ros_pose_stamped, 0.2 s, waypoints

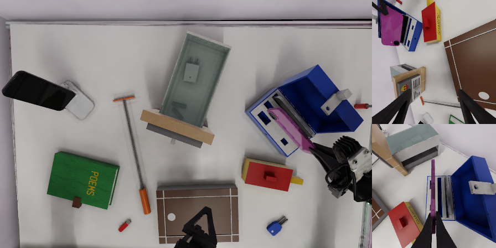R 442 -279 154, 48 49 -73, 67 -74 -6, 8. L 278 -19 177, 44 -36 -82, -82 22 -54, 84. Camera 537 8 599, -8 2 -100, 0 -100 -2
right_pose: {position: {x: 0.4421, y: -0.2793, z: 0.1540}, orientation: {x: -0.872, y: -0.323, z: -0.333, w: 0.157}}
right_gripper: {position: 0.0077}
left_pose: {position: {x: 0.2783, y: -0.0185, z: 0.1766}, orientation: {x: -0.554, y: 0.777, z: -0.288, w: 0.079}}
left_gripper: {position: 0.0838}

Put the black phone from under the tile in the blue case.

right_pose: {position: {x: 0.4518, y: -0.2888, z: 0.1522}, orientation: {x: -0.868, y: -0.322, z: -0.353, w: 0.136}}
right_gripper: {position: 0.0000}
left_gripper: {position: 0.0844}
